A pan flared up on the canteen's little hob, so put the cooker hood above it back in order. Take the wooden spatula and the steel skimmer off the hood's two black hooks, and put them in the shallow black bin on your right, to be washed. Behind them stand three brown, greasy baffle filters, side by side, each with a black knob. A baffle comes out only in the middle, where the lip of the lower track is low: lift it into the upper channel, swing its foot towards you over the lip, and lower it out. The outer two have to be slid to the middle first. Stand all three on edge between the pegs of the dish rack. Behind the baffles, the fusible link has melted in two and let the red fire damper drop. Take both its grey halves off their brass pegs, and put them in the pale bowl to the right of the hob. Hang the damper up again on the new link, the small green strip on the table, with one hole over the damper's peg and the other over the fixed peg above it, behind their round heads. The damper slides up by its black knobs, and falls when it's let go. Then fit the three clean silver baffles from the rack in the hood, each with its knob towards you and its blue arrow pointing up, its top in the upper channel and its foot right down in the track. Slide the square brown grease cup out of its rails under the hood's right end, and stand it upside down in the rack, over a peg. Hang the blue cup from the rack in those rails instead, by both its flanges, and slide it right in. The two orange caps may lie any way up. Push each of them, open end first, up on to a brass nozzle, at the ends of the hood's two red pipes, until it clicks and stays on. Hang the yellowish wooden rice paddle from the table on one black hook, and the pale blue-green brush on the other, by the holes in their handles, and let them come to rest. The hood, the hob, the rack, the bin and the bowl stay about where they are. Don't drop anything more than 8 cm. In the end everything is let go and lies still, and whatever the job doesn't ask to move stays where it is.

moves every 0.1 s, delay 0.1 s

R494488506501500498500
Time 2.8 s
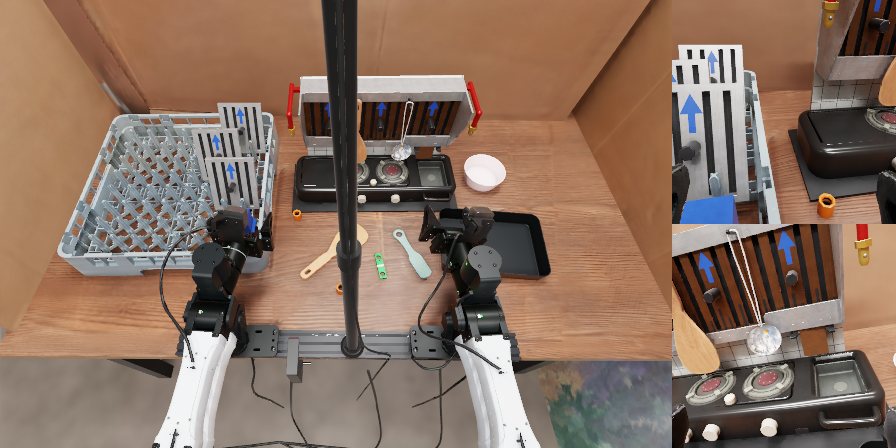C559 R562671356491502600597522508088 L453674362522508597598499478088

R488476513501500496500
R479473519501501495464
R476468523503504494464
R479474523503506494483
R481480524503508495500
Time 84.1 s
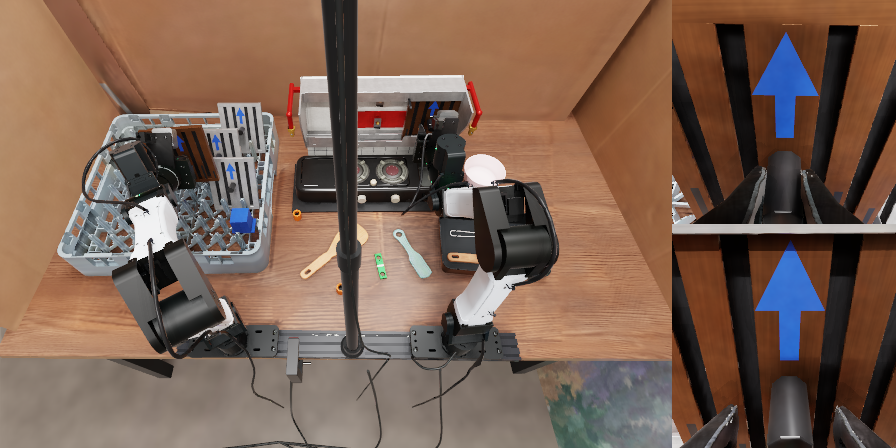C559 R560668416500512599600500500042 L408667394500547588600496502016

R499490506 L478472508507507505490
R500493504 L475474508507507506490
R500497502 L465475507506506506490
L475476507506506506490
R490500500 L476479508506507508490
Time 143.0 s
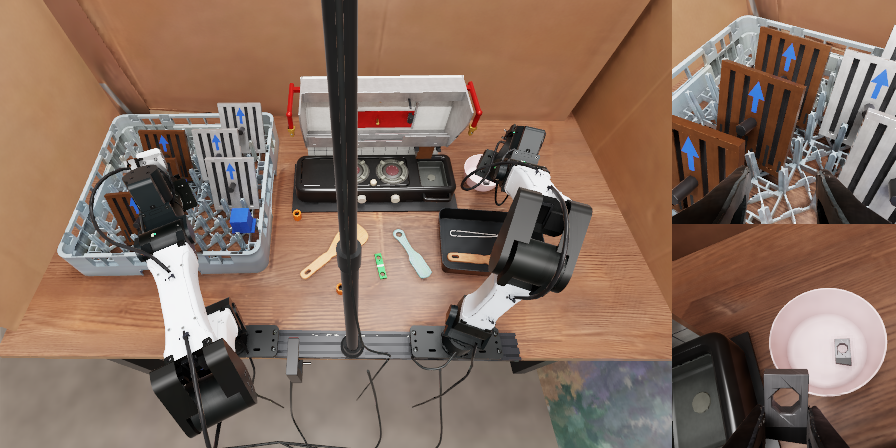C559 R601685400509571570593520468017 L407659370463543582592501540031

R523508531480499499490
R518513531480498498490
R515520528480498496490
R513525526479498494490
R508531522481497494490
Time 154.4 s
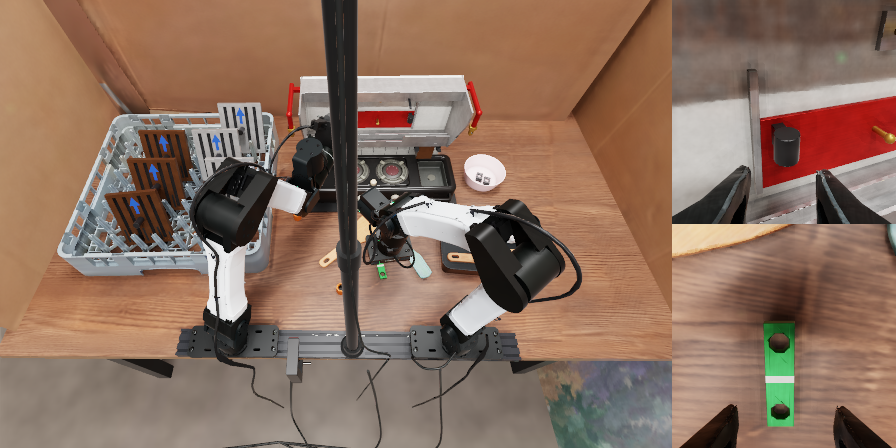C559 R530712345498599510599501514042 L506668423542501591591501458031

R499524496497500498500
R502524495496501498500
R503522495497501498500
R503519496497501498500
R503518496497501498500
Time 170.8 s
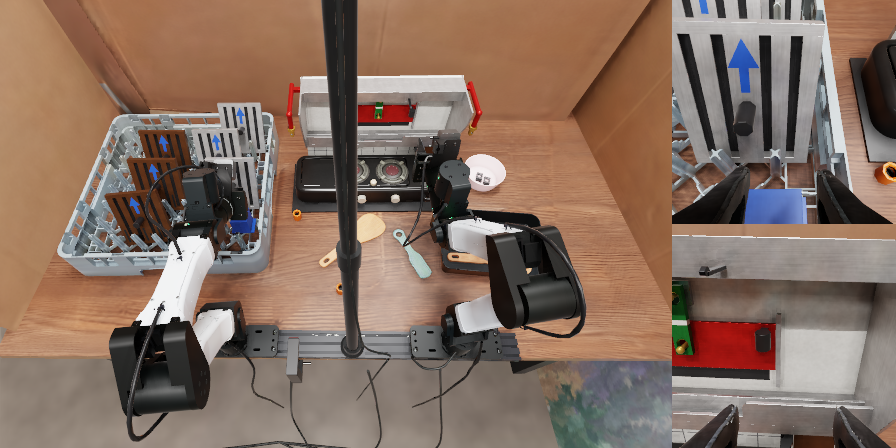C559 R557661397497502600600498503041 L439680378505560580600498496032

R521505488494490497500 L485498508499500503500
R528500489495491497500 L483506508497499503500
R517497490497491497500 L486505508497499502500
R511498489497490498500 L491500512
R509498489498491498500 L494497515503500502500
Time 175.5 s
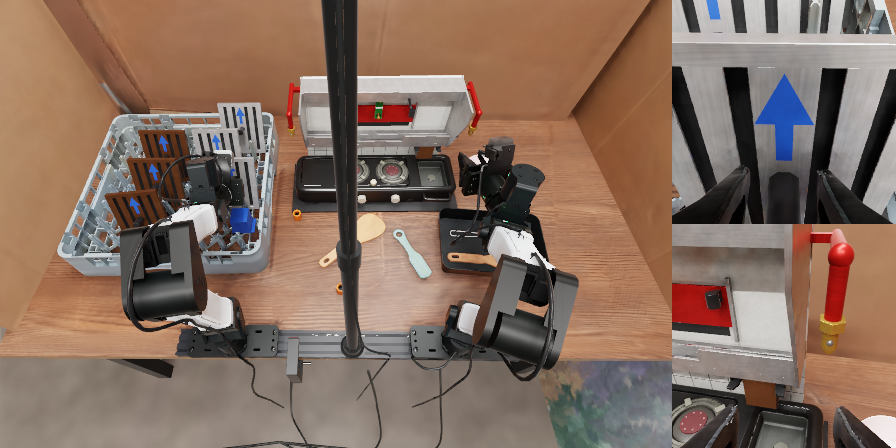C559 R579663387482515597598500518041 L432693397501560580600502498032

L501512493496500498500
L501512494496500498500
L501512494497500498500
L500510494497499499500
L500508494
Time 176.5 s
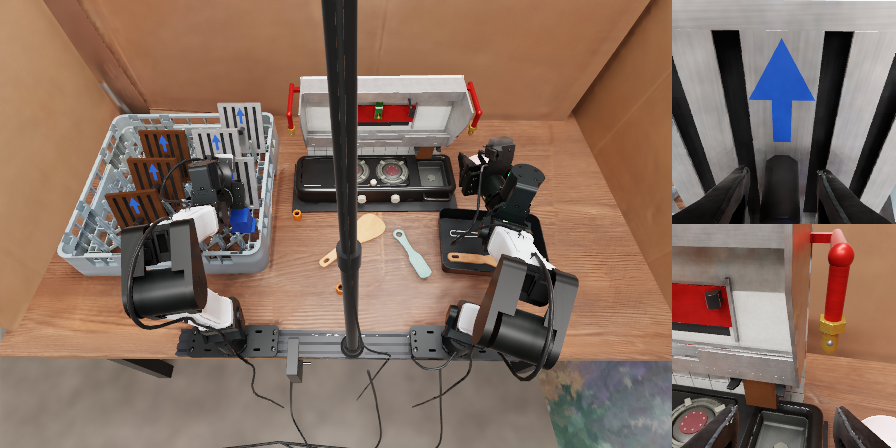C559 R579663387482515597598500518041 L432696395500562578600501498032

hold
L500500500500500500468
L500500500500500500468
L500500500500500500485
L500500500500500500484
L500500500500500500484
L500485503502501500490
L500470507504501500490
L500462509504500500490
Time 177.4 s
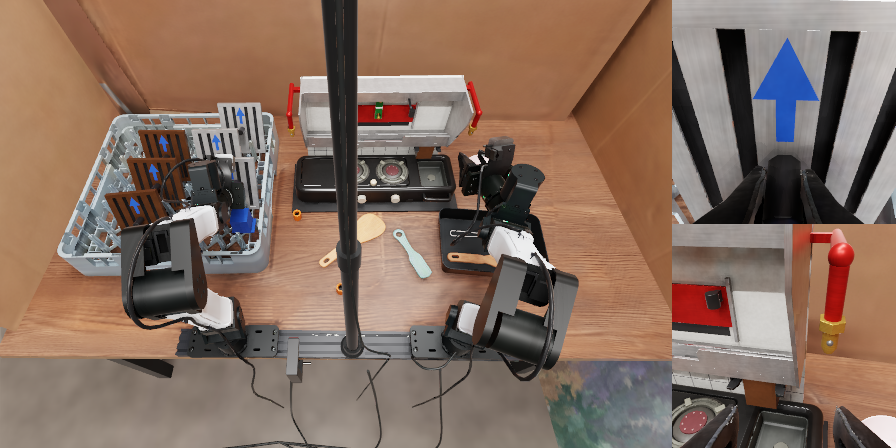C559 R579663387482515597598500518041 L432696395500563578600501499016

L500456509504500500490
L499444512505500501490
L499433516507500501490
L500423518509500501490
L502416519511500502490
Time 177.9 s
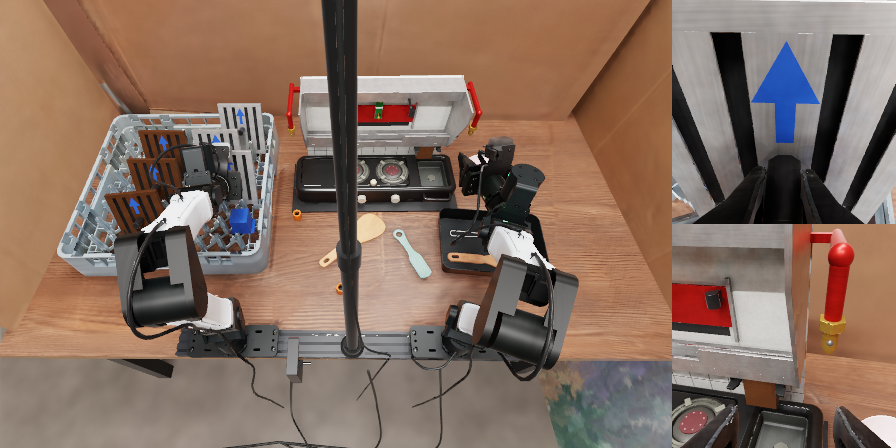C559 R579663387482515597598500518041 L432689395501569572600500498017

L502428518513500502490
L514444509514501502490
L525462495512501502490
L534471487511501501490
L523479489508500500490
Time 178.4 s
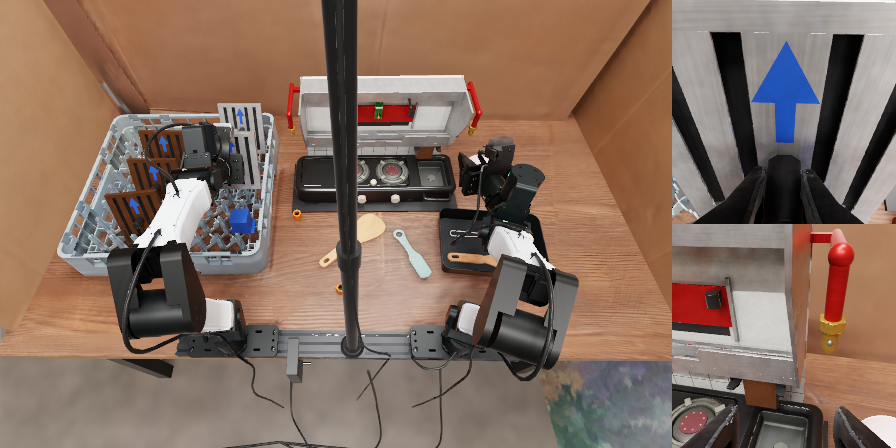C559 R579663387482515597598500518041 L439674396503566575600500496016

L521484489508498500490
L525486488510498500490
L533485485511499500490
L534483488512497499490
L533485490512496499490
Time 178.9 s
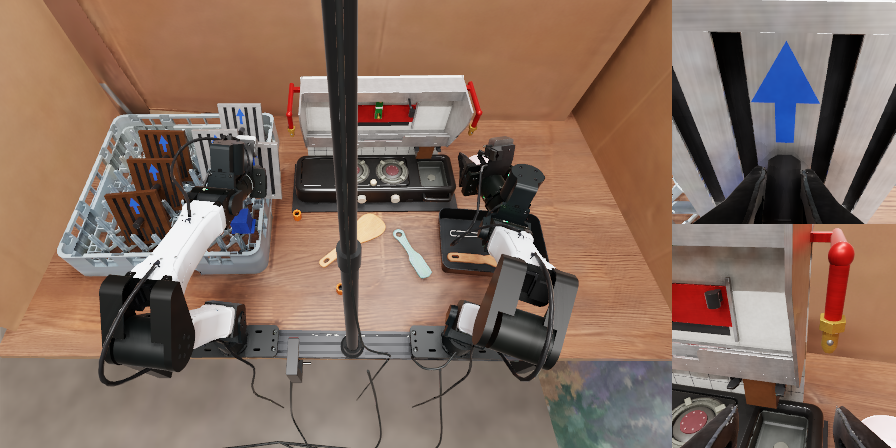C559 R578663387482515597598500518041 L451675389506563577600500492016

L531488490511495498490
L531485495511493498490
L532479502511493498490
L533476507512492497490
L521479509510492498490
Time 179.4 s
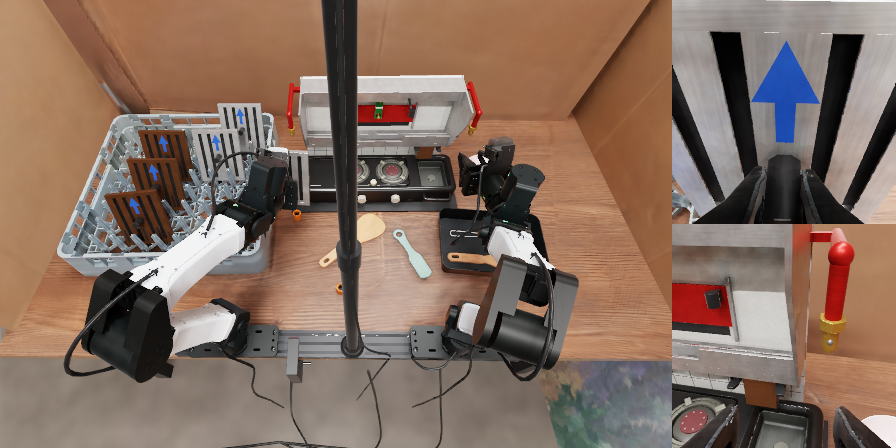C559 R578663387482515597598500518041 L470676383509557581599500489016

L523474513511492497490
L529469516512493497490
L539467519512494496490
L527466517511494495490
L527466518511494495490
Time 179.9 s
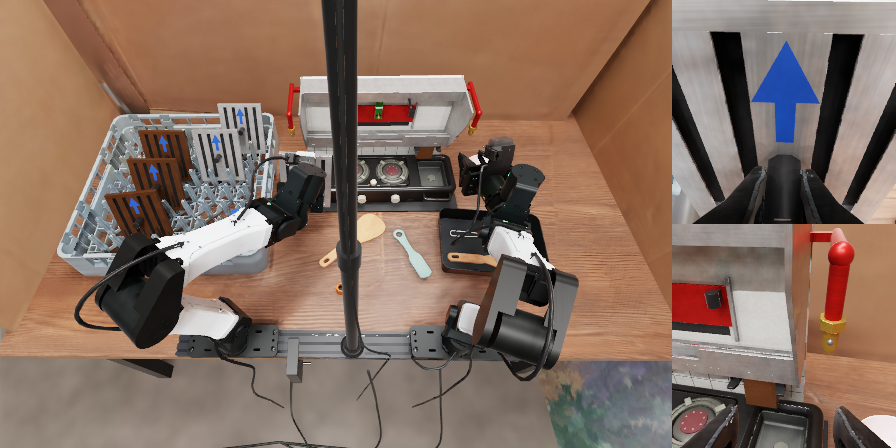C559 R578663387482515597598500518041 L482678383506556583600502491016

L531467520512494496490
L542469522512495496490
L529470517510495496490
L528471518510495495490
L532471520511495495490
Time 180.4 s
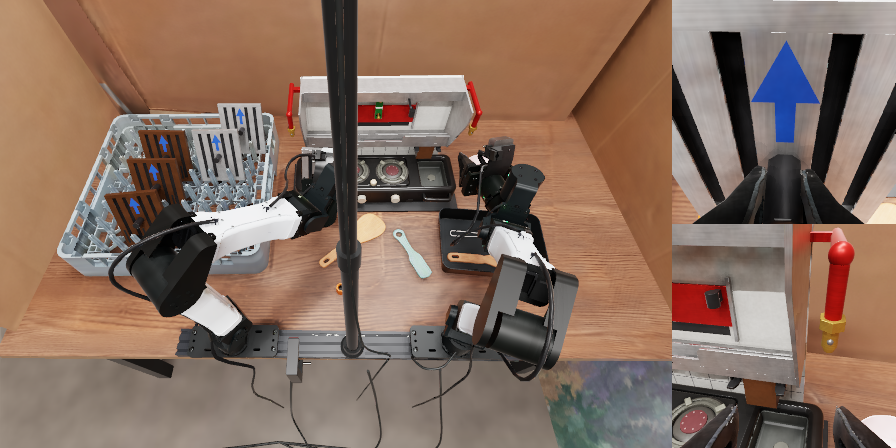C559 R578663387482515597598500518041 L496678387505553585600503493016

L542475522511496496490
L531475517509496496490
L530476518509496496490
L533476521510495495490
L541481523510496496490
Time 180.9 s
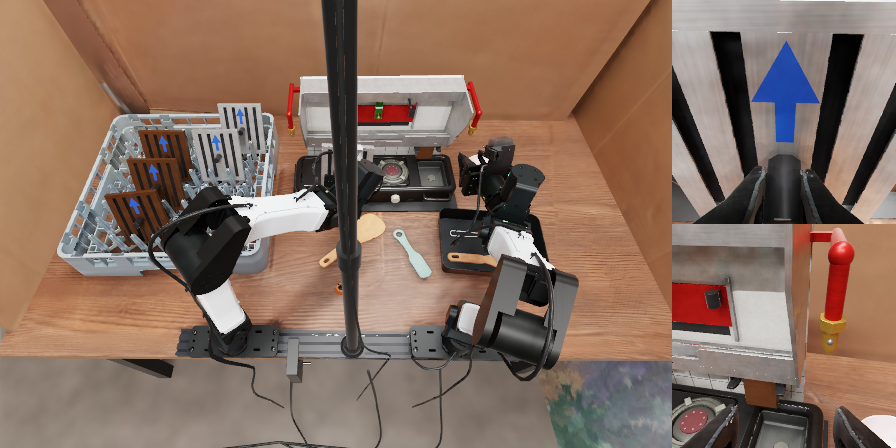C559 R578663387482515597598500518041 L507679391504551586600504493016

L530481517509497495490
L529481519508497495490
L532480523509496495490
L538482525509497495490
L528479528509497496490
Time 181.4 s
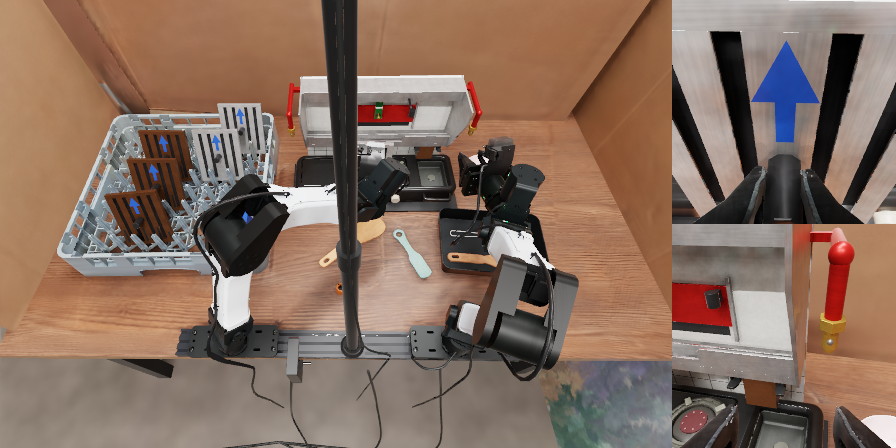C559 R578663387482515597598500518041 L521683397503548588600504494016

L517471531509497496490
L510464532509497496490
L505465527509497497490
L503466526508498498490
L503467525507498498490
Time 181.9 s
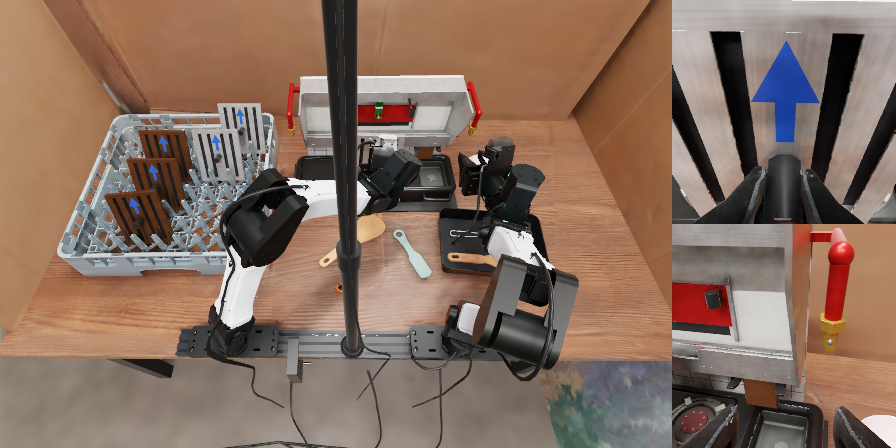C559 R578663387482515597598500518041 L528682403504546589600503495016

L505464526507499497490
L506462524507499497490
L506467518506499497490
L505473513505500498490
L504477510504500498490
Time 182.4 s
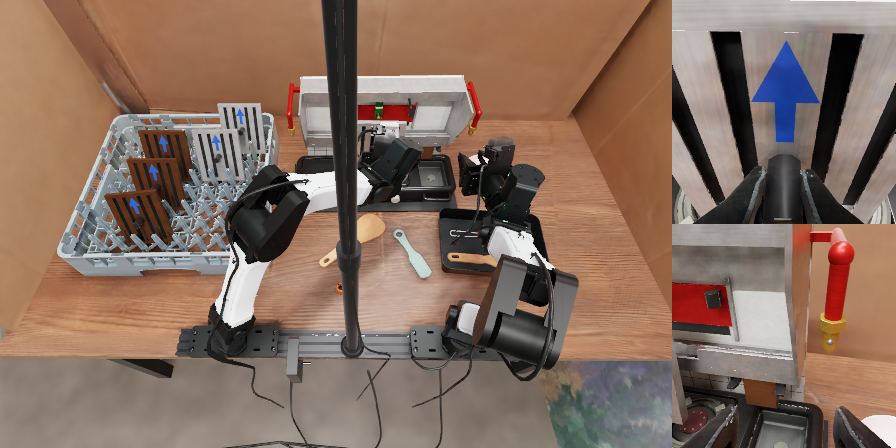C559 R578663387482515597598500518041 L529678409503543590600502496016

L504478510504500498490
L504477510505499498490
L503476510505499497490
L501479508505499498490
L500486505503499499490
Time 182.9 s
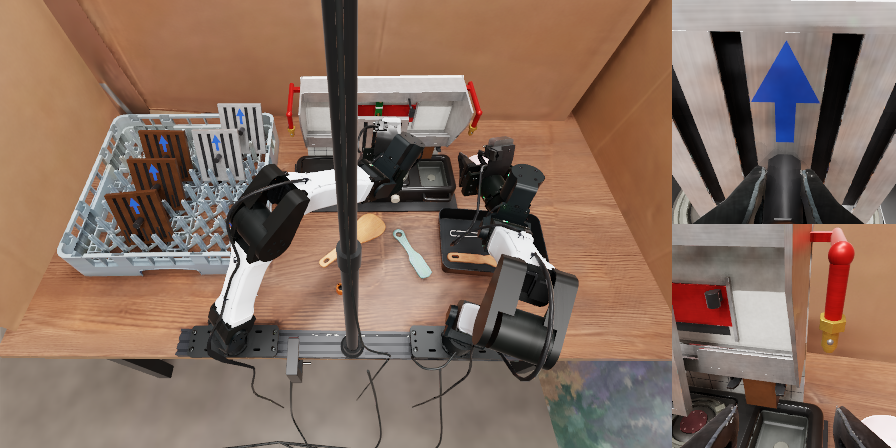C559 R578663387482515597598500518041 L530675411503542591600501496016

L499491502
L500494501
L499497500
L499497500
L499497500
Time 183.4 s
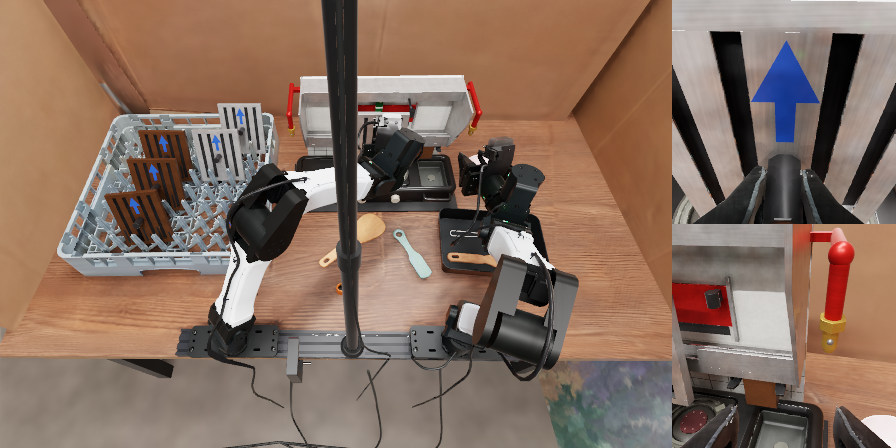C559 R578663387482515597598500518041 L530673412503540591600501496016

L500497500
hold
hold
hold
hold
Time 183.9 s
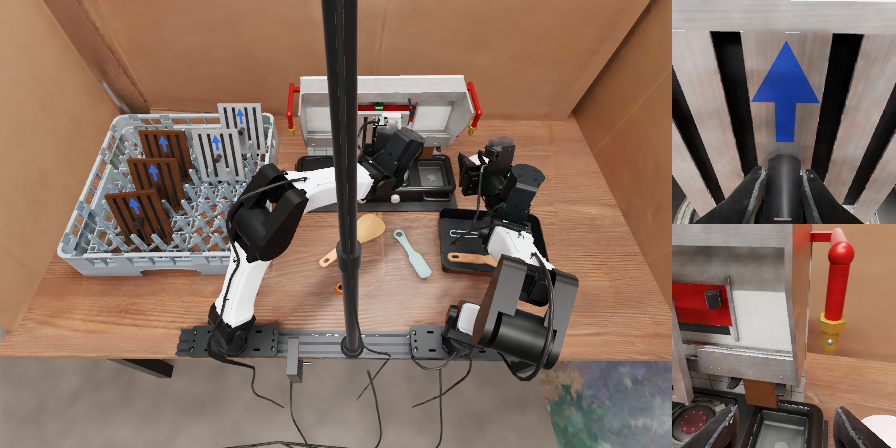C559 R578663387482515597598500518041 L530672412503540592600501496016

hold
L500497503499500499490
L500494507497499498490
L499493511496499498490
L500496514495500497490
L501496513496500497490
L503492512497500496490
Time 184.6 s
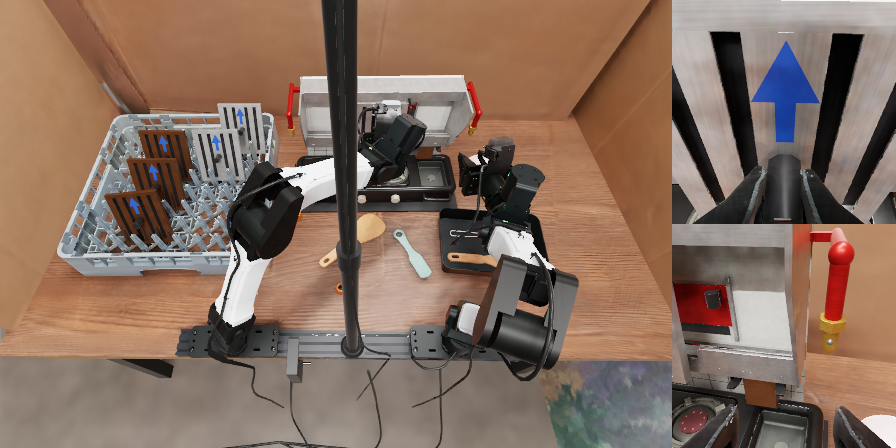C559 R578663387482515597598500518041 L529667415501542591600501498016

L502477508501500494490
L501462505505500493490
L503462498506500495490
L504471490504500498490
L502477490504500499490
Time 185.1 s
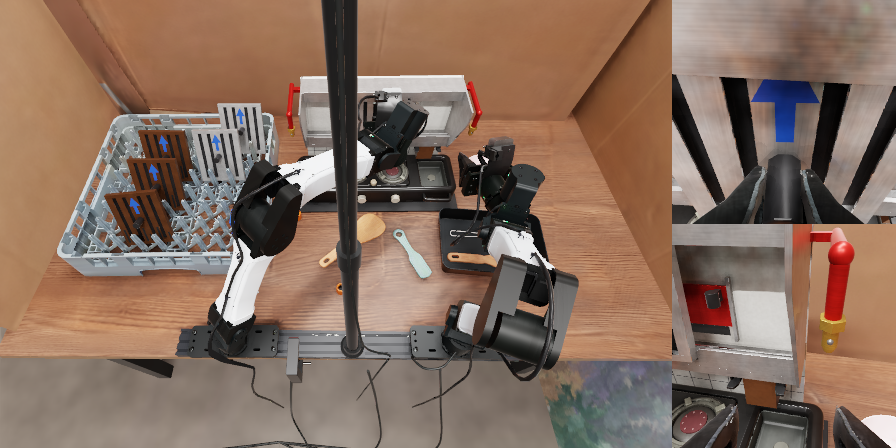C559 R578663387482515597598500518041 L530661418503542591600497499016

L501477492504500498490
L497471497506499498490
L493465502508498497490
L493464503508497497490
L494464504508498497490
L496465503508498496490
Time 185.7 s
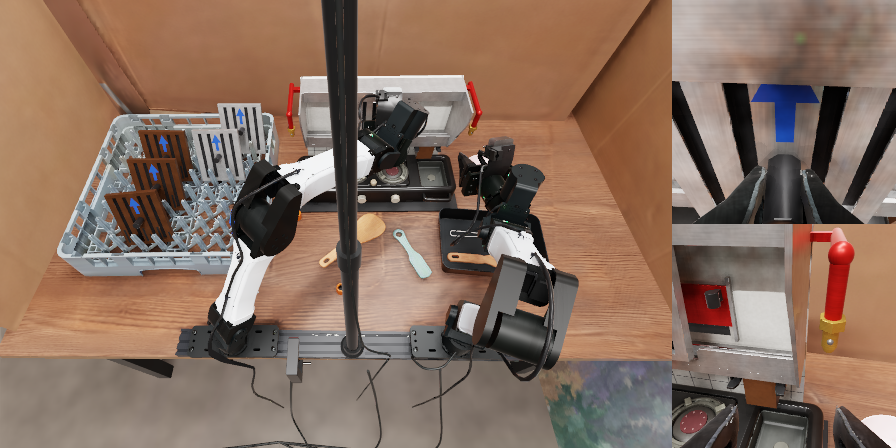C559 R578663387482515597598500518042 L529661418501542591600500499016

L496465502507498496490
L497473502505499497490
L498479501504500498490
L499483501503500498490
L500487501502501499490
L500490500
L501492500501501500490
L501496500500502500490
L501498500499502500490
L502501499498502501490
L502501499498502501490
L502501500
L503501500
L503501500
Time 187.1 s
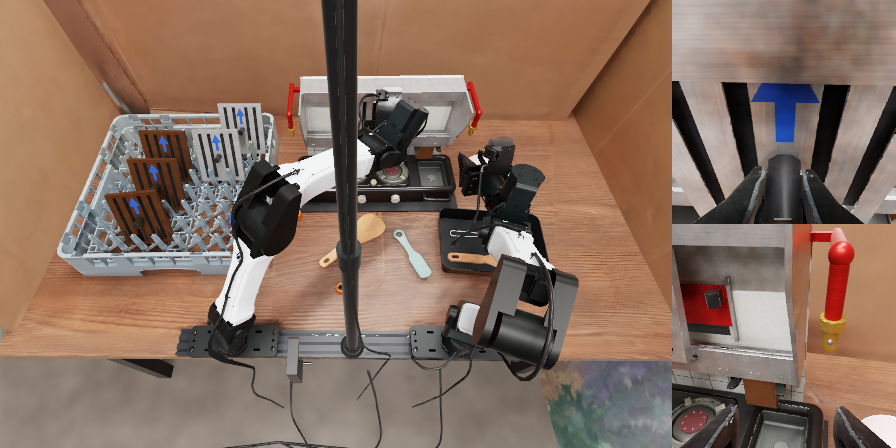C559 R578663387482515597598500518042 L529661417501543590600501498016

L502501500
L502500500
L502501500
L502501500
hold
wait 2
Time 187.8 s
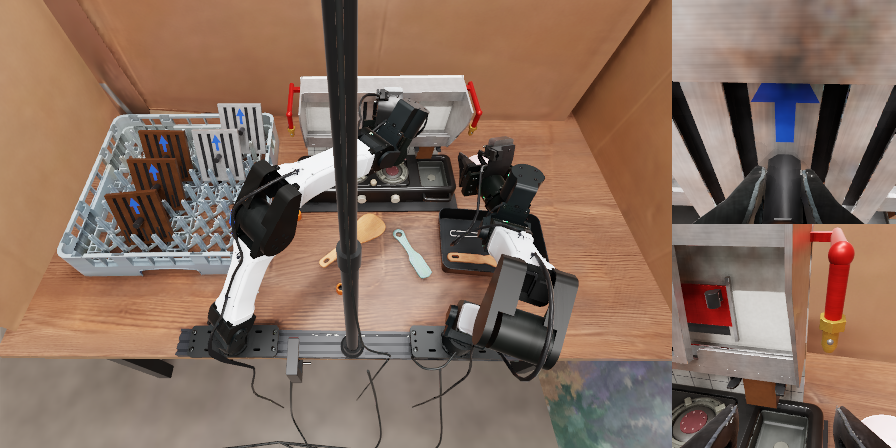C559 R578663387482515597598500518042 L530661417502543590600501497016

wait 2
L499496500504500499490
L498491500509500498490
L496493501511499500490
L494493501511499500490
L494508501506500502490
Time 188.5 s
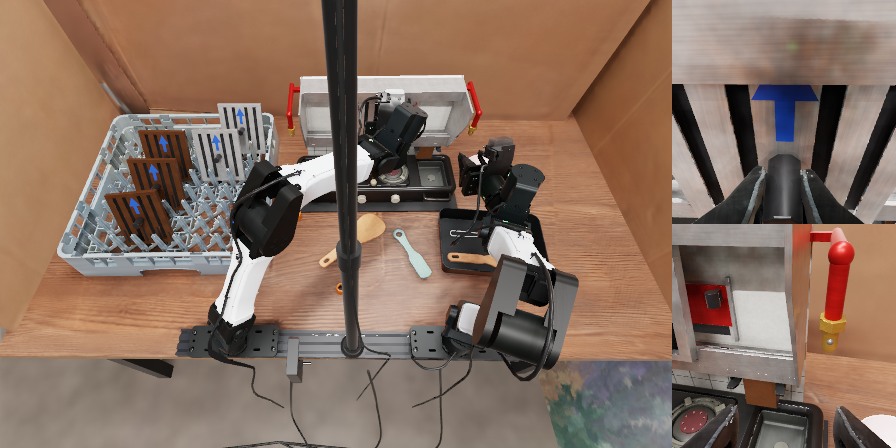C559 R578663387482515597598500518042 L531661418503537593600501496017

L493523500501500504490
L493536500497501506490
L493550501494502508490
L492551502494501508490
L491552503496500507490
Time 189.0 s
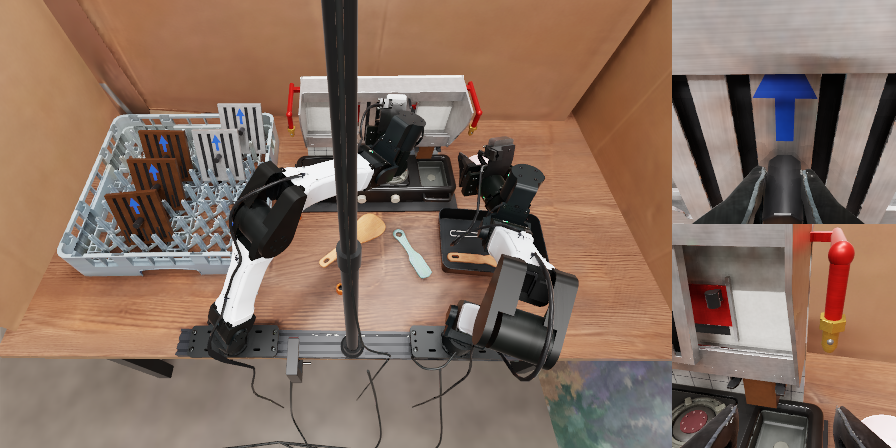C559 R578663387482515597598500518042 L531661418504530595600502495017

L490549503495500507490
L488549503493499507490
L493556500489501506490
L498564497485503506490
L498563497485503506490
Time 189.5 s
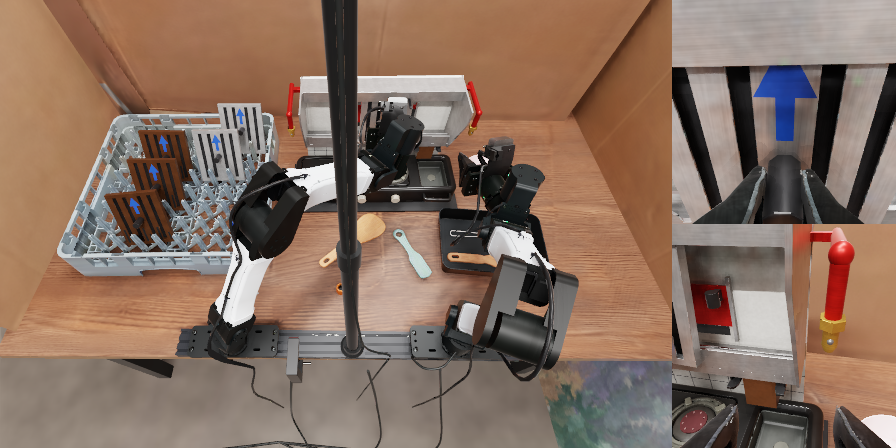C559 R578663387482515597598500518042 L532662418505527596600503494016

L498560498486502505490
L498558499488502504490
L498542499492502501490
L493517502497499498490
L491503505501497496490
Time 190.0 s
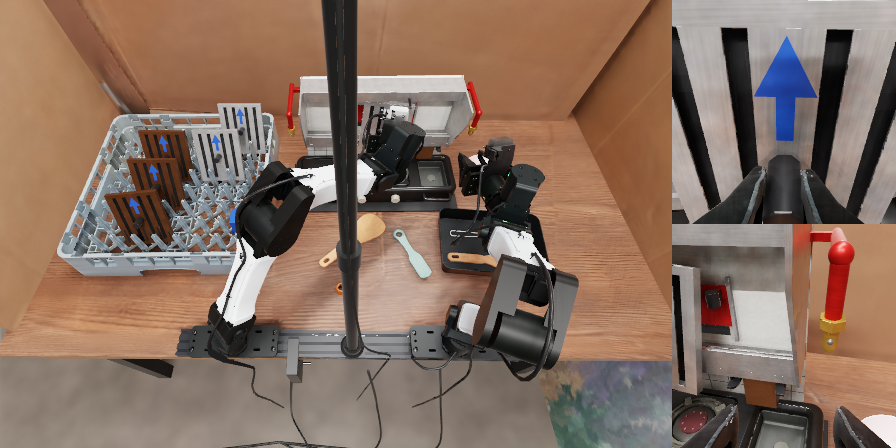C559 R578663387482515597598500518042 L533670417505535594599508492016

L489489507504496495490
L488477509507495493490
L489478509507495493490
L488479509506495494490
L487482507505495495490
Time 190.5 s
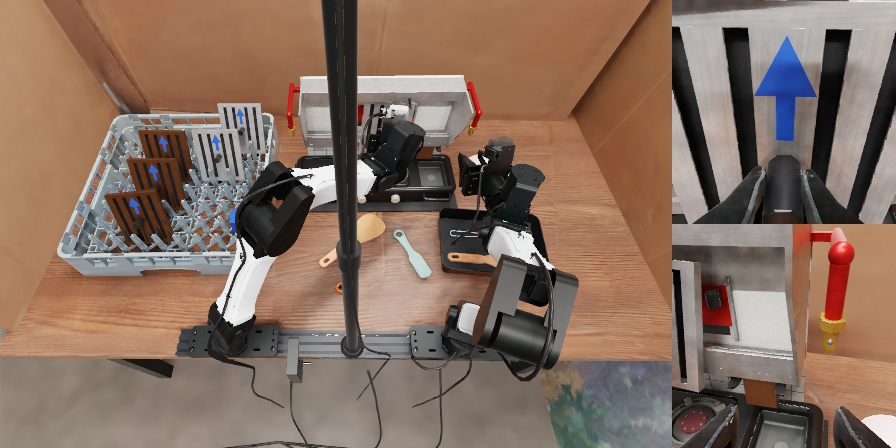C559 R578663387482515597598500518042 L533669418506533594600506492017

L487483507504495495490
L487483507504495495490
L487483507504495495490
L487483507504495495490
L487483507504495495490
L487486504505495495490
L488490501505495496490
L487494498505495496490
L487496497504496496490
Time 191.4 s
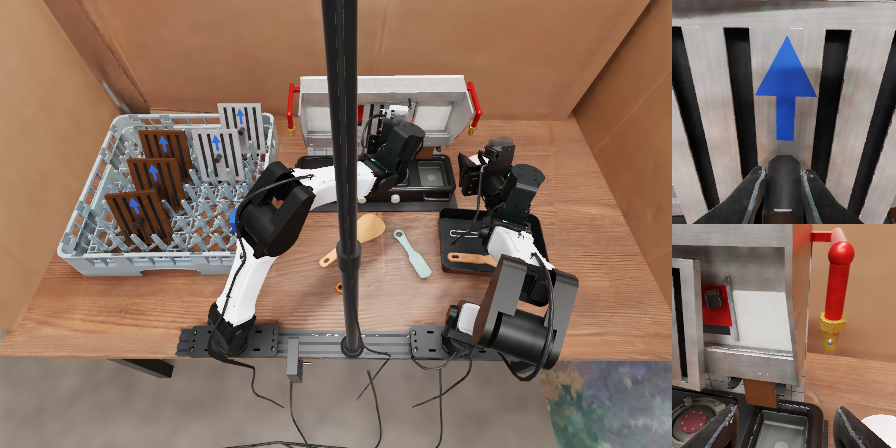C559 R578663387482515597598500518042 L533669418506531595600504493016

L487498496503496497490
L488500494501497499490
L488502493501497500490
L489505491
L489504491
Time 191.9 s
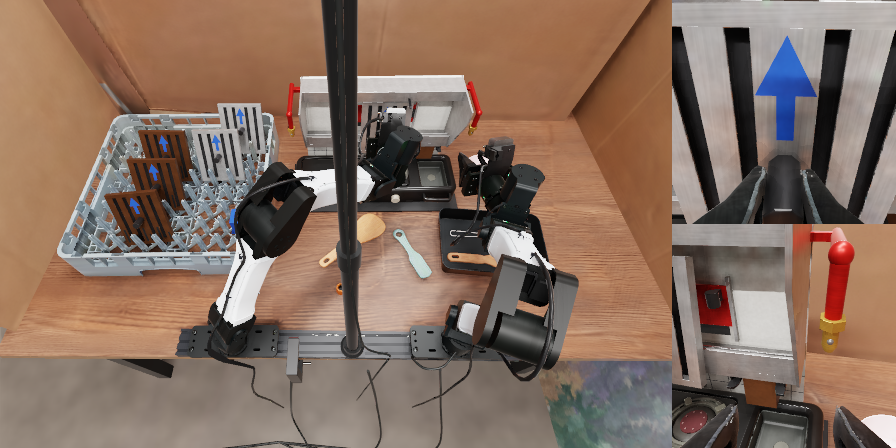C559 R578663387482515597598500518042 L533669417505528596600501494016

L490503492
L492499493
L492498493
L492498493
L492498493
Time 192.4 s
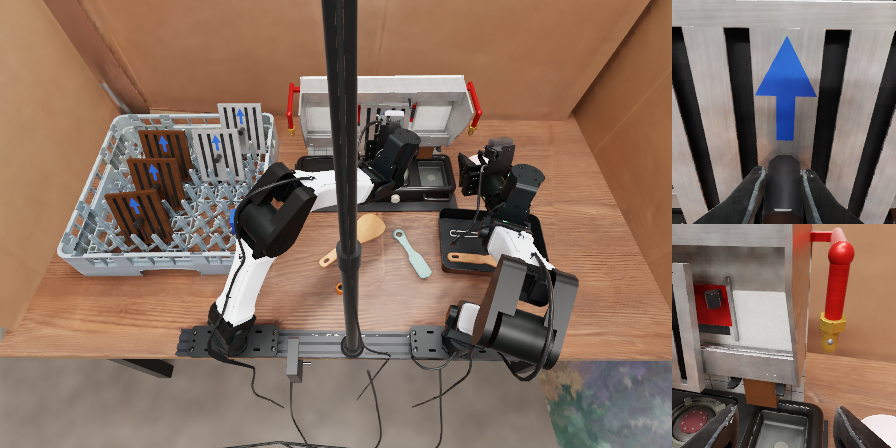C559 R578663387482515597598500518042 L532671417505528596600501495016

L495495494
L498492495
L500492496
L502497497
L503501498
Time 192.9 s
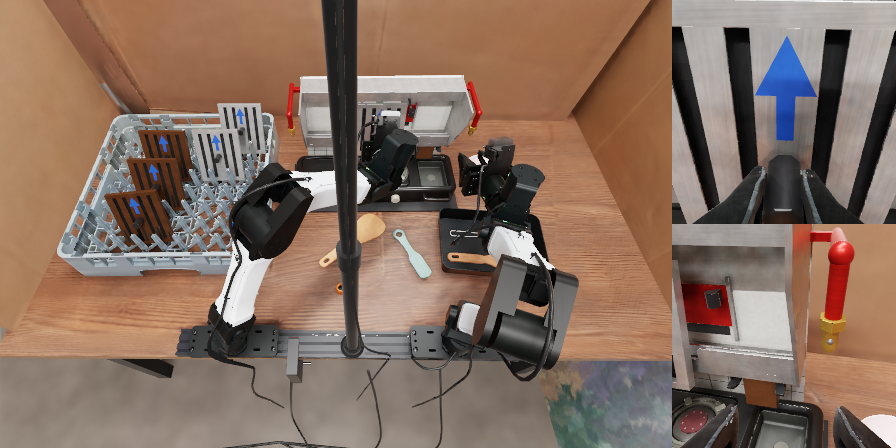C559 R578663387482515597598500518042 L529669416502527596600502497016

L503504498
L502504499
L502504499
L501503500
L501502500
L501502500
L501502500
L501502500
L501502500
L501502500
L501502500
L501502500
L501502500
L501502500
L501502500
L500493508501500499490
L498484517502500499490
L499476515503500498490
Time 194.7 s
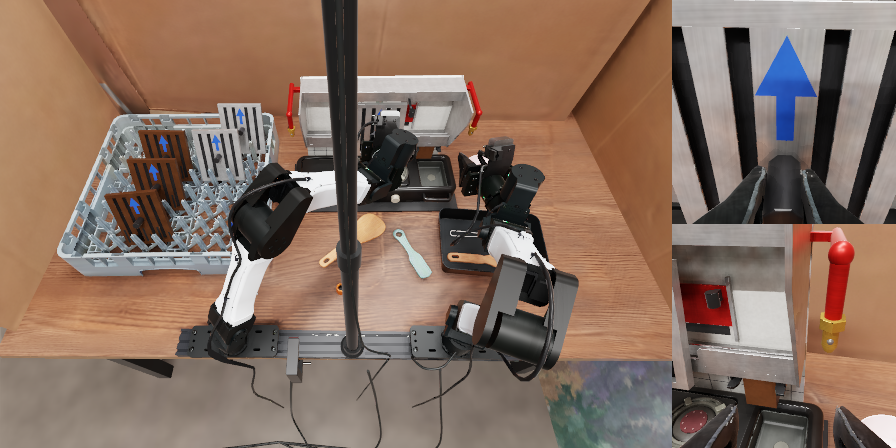C559 R578663387482515597598500518042 L529669416502528596600502497016

L500466514505500496490
L502462508506499496490
L503458503507499496490
L504461499507499497490
L503464496506499498490
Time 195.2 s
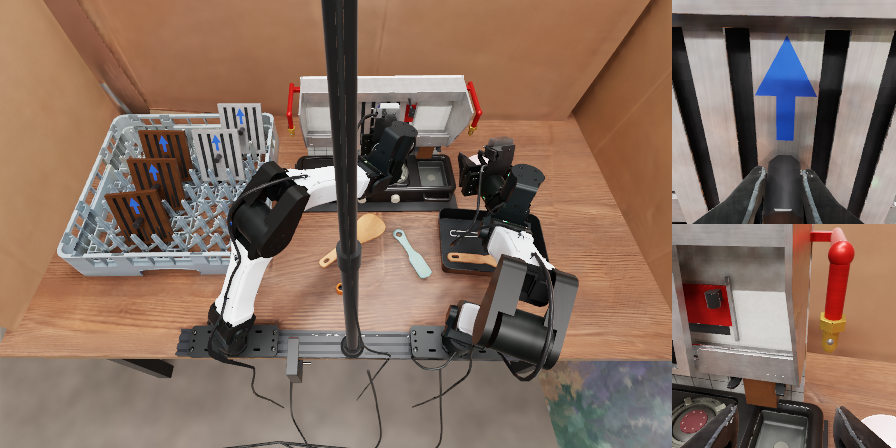C559 R578663387482515597598500518042 L529666418503527596600500497016

L502465497506499498490
L502465498506499497490
L496455504509497496490
L491447511511496494490
L492449512511496495490
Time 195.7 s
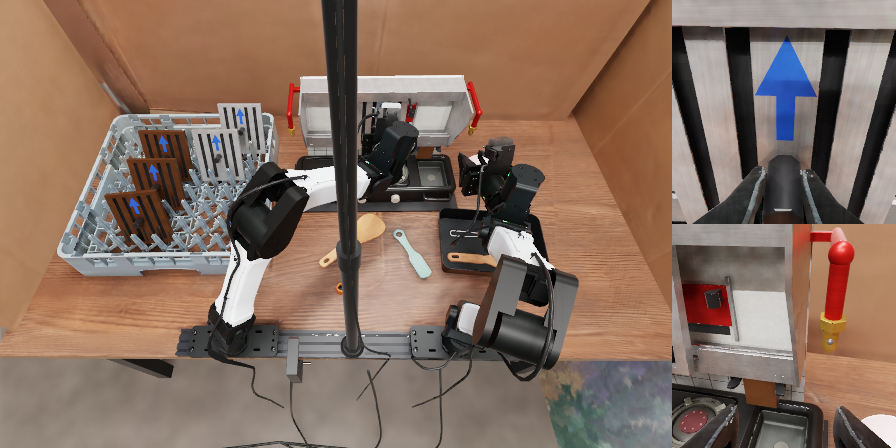C559 R578663387482515597598500518042 L529664417503525597600500497016

L494453511510496496490
L493461509508496497490
L492463508507496496490
L494472506505497497490
L496478504504498498490
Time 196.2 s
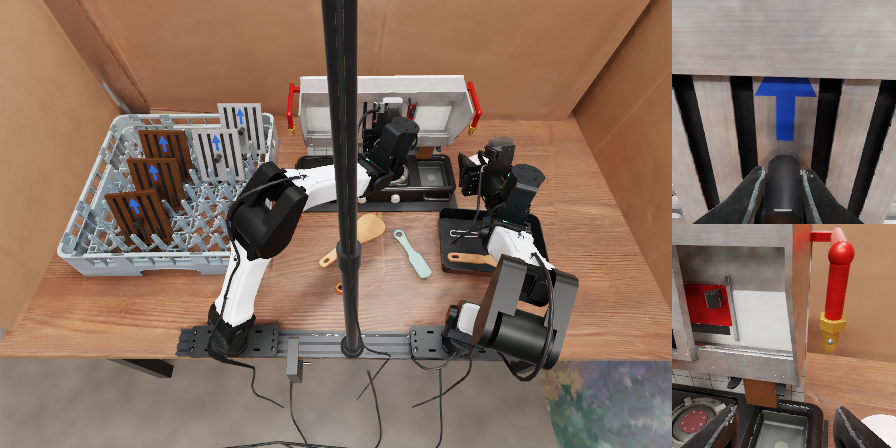C559 R578663387482515597598500518042 L530660418503522597600500497016

L497482503503499499490
L498486502
L498489501502499500490
L499492500501499500490
L499494499500500501490
L499497499
L500498499500500501490
L500498499
L499498500
L499498500
L499498500
L499498500
L499498500
L499498500
L499498500
L499498500
L499498500
L499498500
hold
L499498500
hold
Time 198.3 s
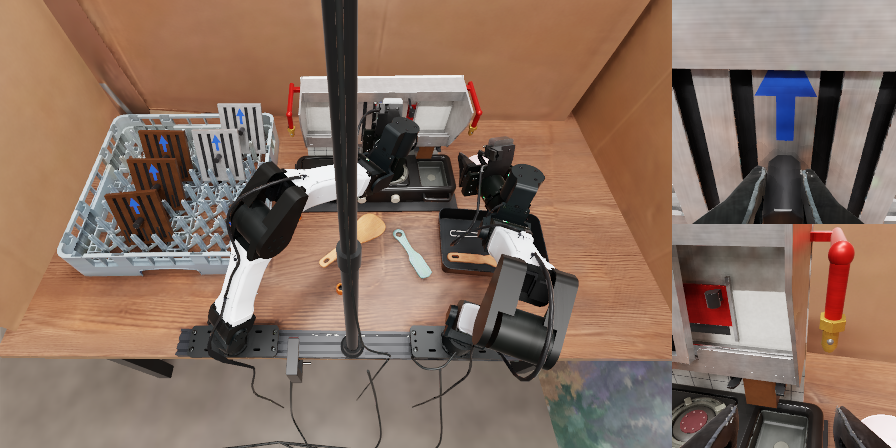C559 R578663387482515597598500518042 L530661418503523597600501497016

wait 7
L498489500503499498490
L496480500505498497490
L497481500505499497490
L497484499504499497490
L497488501506499498490
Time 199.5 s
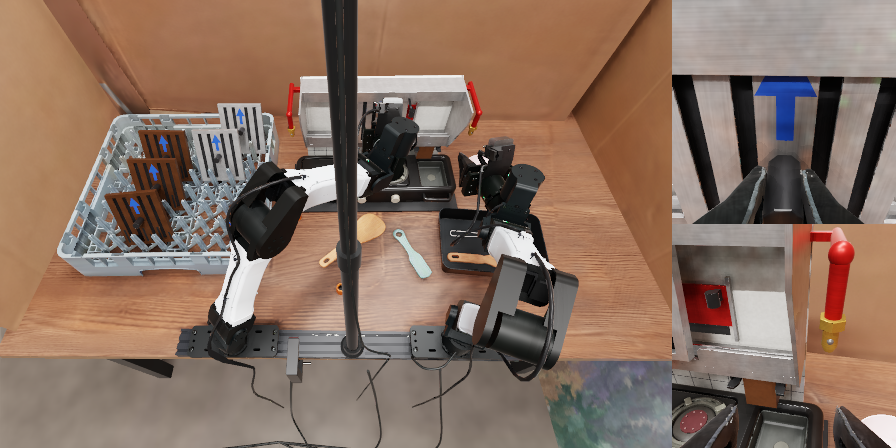C559 R578663387482515597598500518042 L529660418502522597600501497016

L498492502507499499490
L498493501506499500490
L498492503506499500490
L499492504508499500490
L499492505509499500490
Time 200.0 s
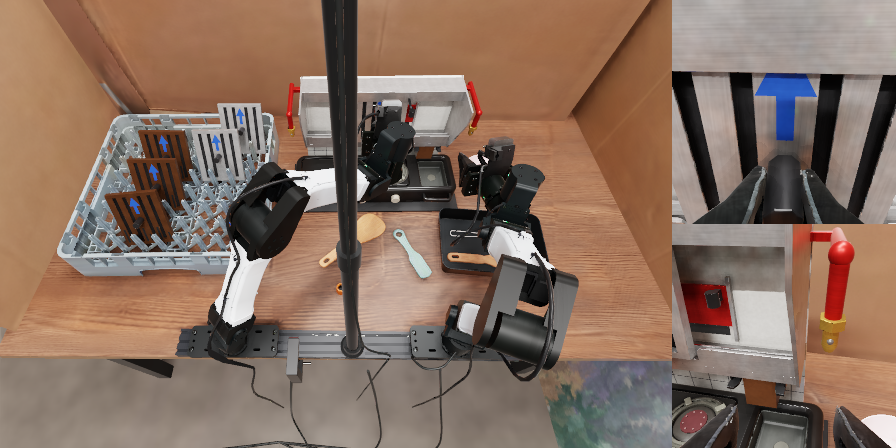C559 R578663387482515597598500518042 L529660418503517598600501497016

L500492505510499500490
L500492504507499500490
L501491503505499500490
L501494503503499500490
L502497504502499501490
